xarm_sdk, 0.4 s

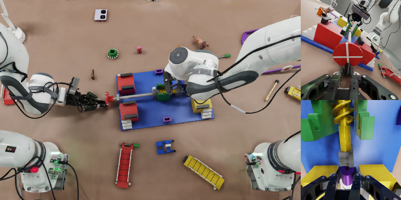R 332 -168 58, 4 -26 -97, 99 14 0, 33. L 256 268 34, -8 -93 -35, -85 -12 51, 17. Camera -94 15 1027, 35 1 -94, 1 -100 -1
right.set_servo_cartesian([332.2, -167.8, 57.6, 179.8, 15.1, 98.1])
right.set_gripper_position(325)
left.set_servo_cartesian([255.9, 268.4, 33.5, 124.3, -51.5, -32.9])
left.set_gripper_position(170)

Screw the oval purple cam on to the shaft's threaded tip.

right.set_servo_cartesian([332.5, -167.5, 56.0, 179.8, 14.9, 98.0])
right.set_gripper_position(0)
left.set_servo_cartesian([257.3, 254.8, 33.7, 124.3, -51.5, -32.8])
left.set_gripper_position(2)
